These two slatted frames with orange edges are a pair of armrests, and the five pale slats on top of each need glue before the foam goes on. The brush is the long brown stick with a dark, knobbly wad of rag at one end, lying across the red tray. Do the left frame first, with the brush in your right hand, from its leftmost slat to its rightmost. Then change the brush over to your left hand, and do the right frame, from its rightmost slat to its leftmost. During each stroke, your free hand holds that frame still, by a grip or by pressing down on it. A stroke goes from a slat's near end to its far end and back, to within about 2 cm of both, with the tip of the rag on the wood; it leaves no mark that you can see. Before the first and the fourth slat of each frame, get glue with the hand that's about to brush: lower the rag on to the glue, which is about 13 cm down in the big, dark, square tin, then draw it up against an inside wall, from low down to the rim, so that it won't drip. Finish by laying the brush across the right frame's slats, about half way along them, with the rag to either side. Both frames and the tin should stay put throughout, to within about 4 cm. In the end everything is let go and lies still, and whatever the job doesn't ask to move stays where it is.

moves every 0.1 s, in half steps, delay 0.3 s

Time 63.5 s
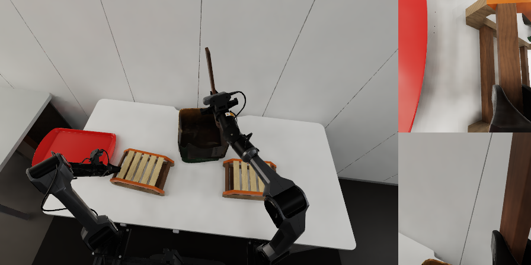C556 R516654401477505597596483523010 L405741356569566530571432484020

R455496442506490497490
R446498434506488499490
R455496448506490499490
R457494448508490499490
R453494442508488499490
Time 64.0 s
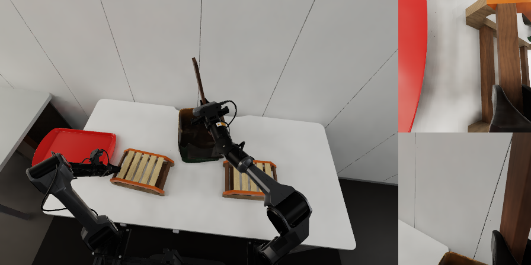C556 R505655390471505595594482530010 L405741356569566530571432484020

R444496433508486499490
R457494448508488499490
R455492448508488501490
R451490444508486503490
R442488435510482503490
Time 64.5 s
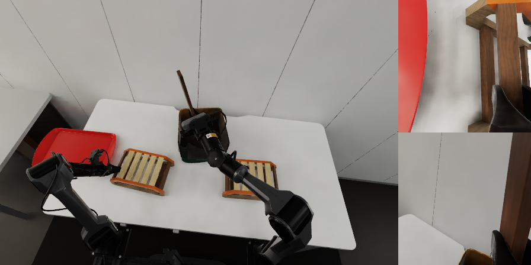C556 R496656380463503593591481537010 L405741356569566530571432484020

R455488448508486501490
R455484448508484503490
R451480444508482505490
R442478435511478507490
R455480450508482505490
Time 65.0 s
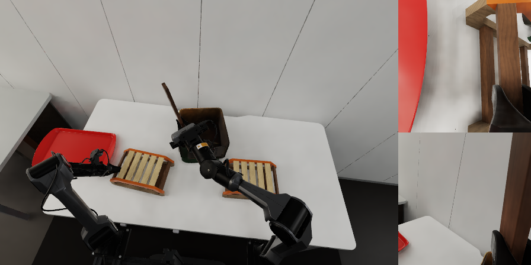C556 R484656369453500588586481546010 L405741356569566530571432484020

R452490454507482505490
R442500455504480504490
R427508450504476504490
R443508463504482502490
R441514467502482502490
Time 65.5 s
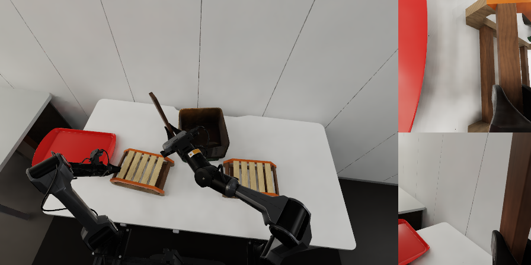C556 R473654360442495581581482557010 L405741356569566530571432484020

R437518467502480502490
R424526462500478502490
R441520469500482502490
R443522469500484500490
R439528469500482500490
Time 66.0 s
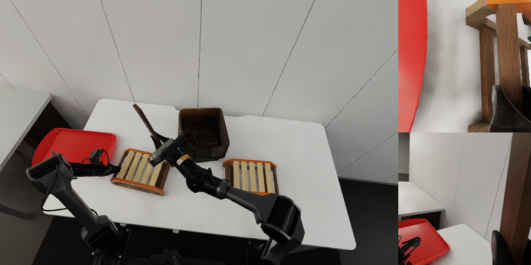C556 R461659353432496573572484567010 L405741356569566530571432484020

R433534468498480500490
R445528473498484500490
R452524476500486500490
R458520478500486500490
R462518479500488500490
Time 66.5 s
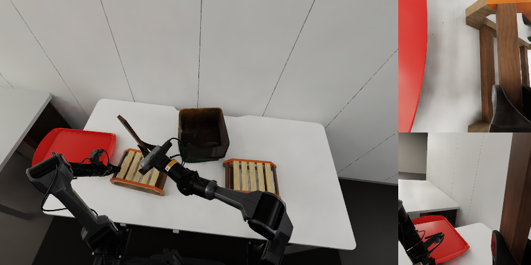C556 R449667348424498565564485575010 L405741356569566530571432484020

R466516481500490500490
R472512482500490500490
R477510484500492500490
R479506486500492500490
R481506486500492500490
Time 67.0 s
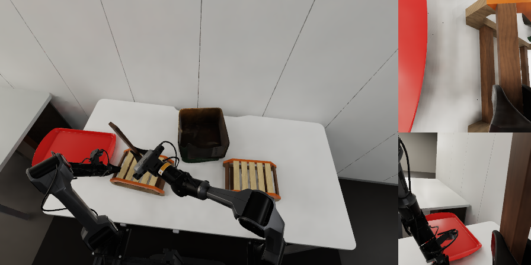C556 R441672346420500560559487580010 L405741356569566530571432484020

R481506486500492500490
R481506486500494500490
R485504485
R489498487
R493496489
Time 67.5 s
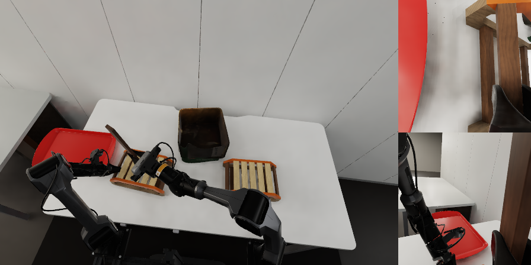C556 R438675345418501557556488582010 L405741356569566530571432484020

R493494491
R493494493
R495494492
R495496492
R497496494
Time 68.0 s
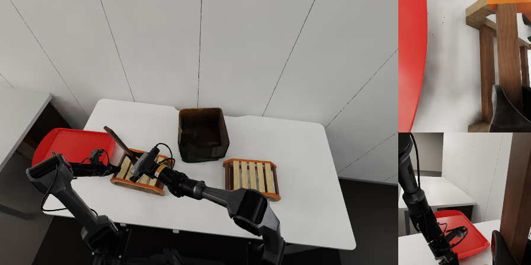C556 R437676345417501556555488582010 L405741356569566530571432484020

R498496496
R500498500
hold
hold
hold
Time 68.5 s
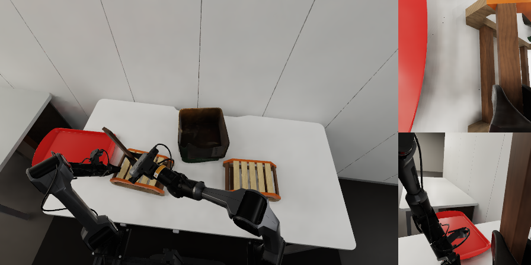C556 R436676344417501555555488583010 L405741356569566530571432484020

hold
R496500472
R491502443498500498490
R490502429
R496518450
R502534480
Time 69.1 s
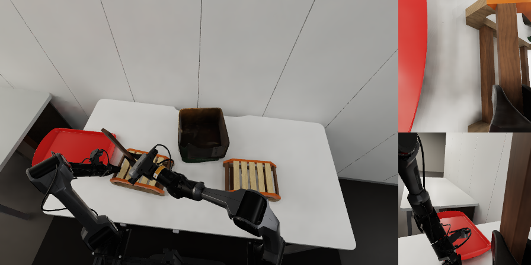C556 R436676341416501555554487583010 L405741356569566530571432484020

R506530499
R507522507
R508514525502504498490
R510514543504504496490
R514514571506506495490
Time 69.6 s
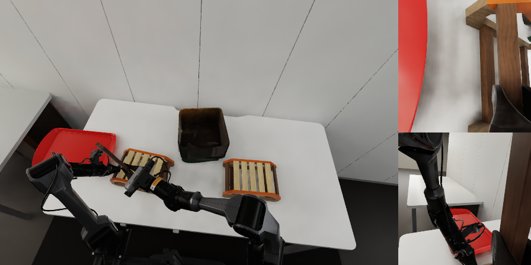C556 R434679333416501554554487583010 L405741356569566530571432484020

R516514587505506493490
R512514563503504494490
R511514561503502494490
R512514567503502494490
R509514553501502494490
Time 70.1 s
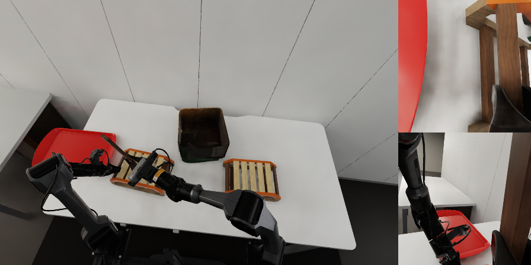C556 R436679344418500557556483581010 L405741356569566530571432484020

R512512563503504494490
R512512573503504494490
R509514555501502494490
R510514547501502494490
R510512541
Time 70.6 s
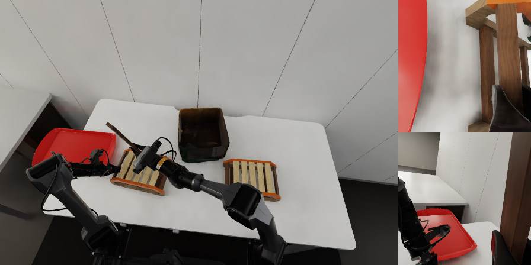C556 R438679356419499558557479579010 L405741356569566530571432484020

R503512514
R499510488496500498490
R496510456492498501490
R492510430490498501490
R493508442490498503490
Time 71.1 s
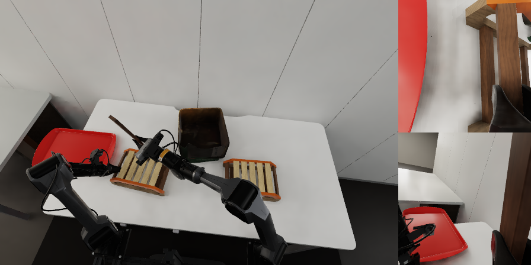C556 R439680364419499559557476578010 L405741356569566530571432484020

R492508436488498503490
R494508432488498503490
R497508444488500503490
R494508436488500503490
R494508428488498505490
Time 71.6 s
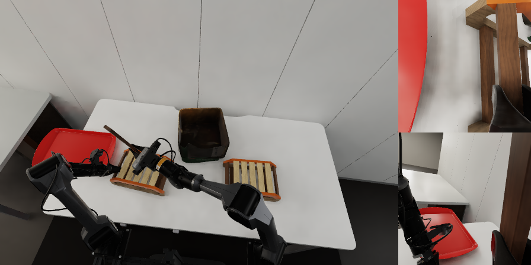C556 R437680352418500557555478580010 L405741356569566530571432484020

R497510444490500503490
R495510444490498503490
R497510444488500503490
R498510456490500501490
R499512470492500501490
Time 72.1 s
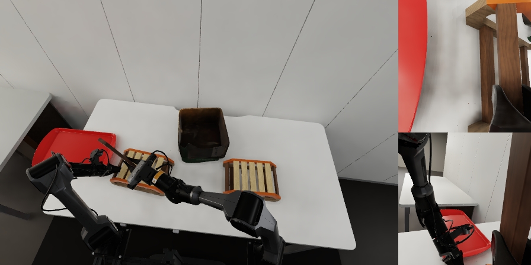C556 R435679339417500555554482582010 L405741356569566530571432484020

R509490489496502498490
R516468497
R543474490500504496490
R567490482502504496490
R557504483
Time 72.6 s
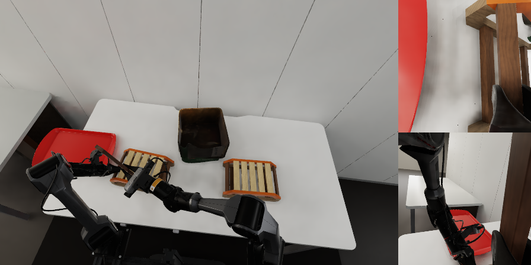C556 R434678332416500555554486583010 L405741356569566530571432484020

R531524489
R512538495
R506530497
R502522500
R506514522502500498490
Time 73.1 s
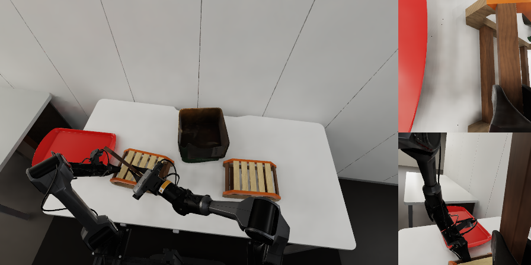C556 R442677330417502556555484582010 L405741356569566530571432484020

R510512543502502496490
R514512569504504496490
R517514585503504494490
R514512563
R512514563501502494490
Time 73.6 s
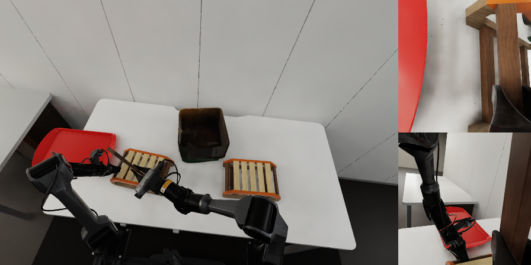C556 R443679332417500556555483582010 L405741356569566530571432484020

R512514569
R509512557
R514512567502502496490
R515512575501502494490
R511514557
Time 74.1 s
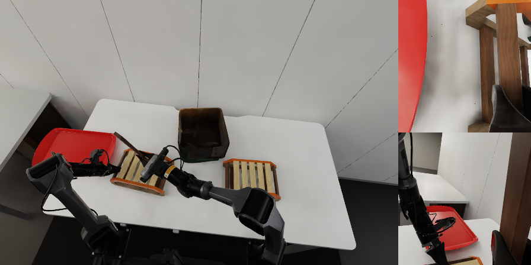C556 R446680348419500558557479580010 L405741356569566530571432484020

R512512549500502496490
R512512543
R503512514
R499510488
R494510458494500499490
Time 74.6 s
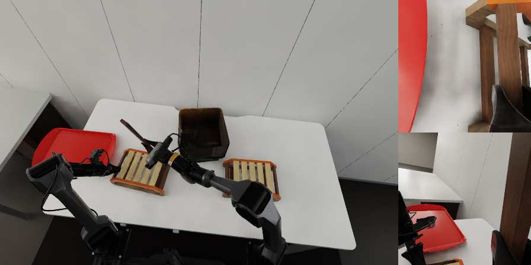C556 R448680360419500559558477578010 L405741356569566530571432484020

R490510431492498501490
R493510438492500503490
R492508436492500503490
R494508430490500503490
R495508440490500503490
